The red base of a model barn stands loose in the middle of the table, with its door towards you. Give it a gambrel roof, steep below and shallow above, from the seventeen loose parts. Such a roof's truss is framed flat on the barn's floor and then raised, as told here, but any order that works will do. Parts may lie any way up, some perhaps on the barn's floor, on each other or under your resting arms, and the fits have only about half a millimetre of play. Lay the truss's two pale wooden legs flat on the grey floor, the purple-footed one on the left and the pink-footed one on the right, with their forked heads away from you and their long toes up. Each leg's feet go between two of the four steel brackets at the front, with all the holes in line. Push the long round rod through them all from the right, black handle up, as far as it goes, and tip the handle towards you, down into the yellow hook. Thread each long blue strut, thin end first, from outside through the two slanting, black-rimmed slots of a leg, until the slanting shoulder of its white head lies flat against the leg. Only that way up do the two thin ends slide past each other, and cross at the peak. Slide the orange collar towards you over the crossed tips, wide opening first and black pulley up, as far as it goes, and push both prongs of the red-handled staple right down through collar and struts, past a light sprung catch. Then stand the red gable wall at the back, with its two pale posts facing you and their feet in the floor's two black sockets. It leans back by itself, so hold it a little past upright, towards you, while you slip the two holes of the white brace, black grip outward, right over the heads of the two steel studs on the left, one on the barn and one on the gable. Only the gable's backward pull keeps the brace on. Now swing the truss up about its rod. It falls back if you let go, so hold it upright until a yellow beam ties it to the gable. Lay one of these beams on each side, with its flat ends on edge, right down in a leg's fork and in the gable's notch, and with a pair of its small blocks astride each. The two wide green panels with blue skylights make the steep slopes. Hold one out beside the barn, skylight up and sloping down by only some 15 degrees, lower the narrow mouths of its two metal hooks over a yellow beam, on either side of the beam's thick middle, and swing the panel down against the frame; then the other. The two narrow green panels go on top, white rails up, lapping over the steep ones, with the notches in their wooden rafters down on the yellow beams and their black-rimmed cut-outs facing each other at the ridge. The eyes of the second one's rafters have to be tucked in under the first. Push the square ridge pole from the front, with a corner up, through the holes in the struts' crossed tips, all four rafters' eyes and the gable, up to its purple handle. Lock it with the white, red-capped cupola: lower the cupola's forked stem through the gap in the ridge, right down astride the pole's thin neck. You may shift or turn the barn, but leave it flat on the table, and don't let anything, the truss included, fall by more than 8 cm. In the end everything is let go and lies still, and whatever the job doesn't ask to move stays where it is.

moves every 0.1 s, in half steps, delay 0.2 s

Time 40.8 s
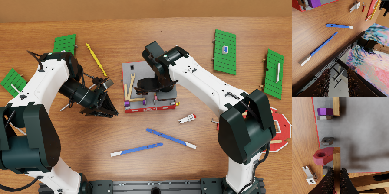C569 R516676318499600502491498600008 L473658292573559465565424507025

R501508498497498501493
R503512497
R505514498497498503493
R504514495
R506512489
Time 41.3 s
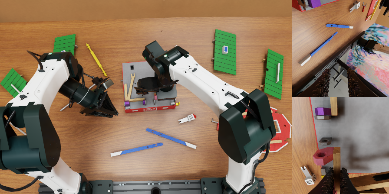C569 R516676320498600503491496599008 L473658292573559465565424507025

R503510484
R503510484
R503510484
R503510486
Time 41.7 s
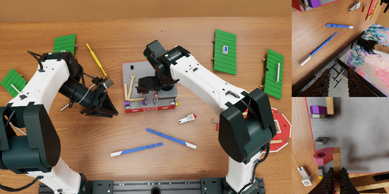C569 R516676320498600504490496599008 L473658292573559465565424507025

R501506490
R498502493
R498500495
hold
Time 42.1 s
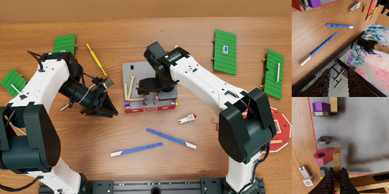C569 R517678319498600502490498600008 L473658292573559465565424507025

hold
hold
hold
R501504498
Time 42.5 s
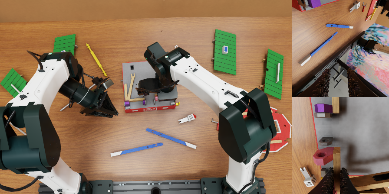C569 R516678318498600501490499600008 L473658292573559465565424507025

R501510498
R503510499
R502508501
R504504501
R503502503
R499506502
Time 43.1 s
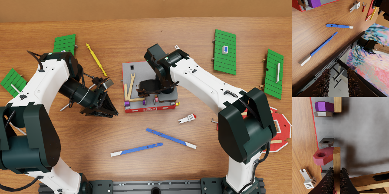C569 R517680318498600501490499600008 L473658292573559465565424507025

R496510501
R496516499
R497520497
R497520497
